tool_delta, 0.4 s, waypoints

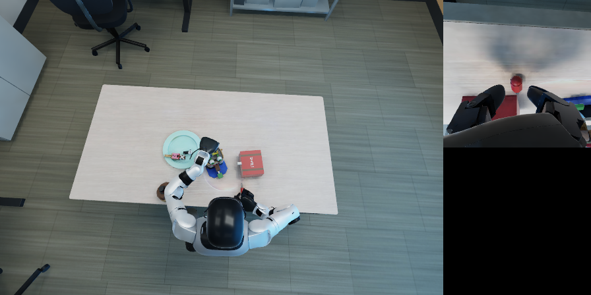R 132 1100 104, -1 73 68, -100 0 -2, 28, tips -9 64 130, -10 98 129, -47 41 57. L -36 962 299, 1 100 0, 57 0 82, 13, tips 2 73 121, 1 93 126, 45 46 56. Camera 1132, 1 95 32, 100 -1 0

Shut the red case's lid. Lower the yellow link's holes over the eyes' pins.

R499501500500500500507t500501500i500500500 L499501502500500502487i500500500m500500500
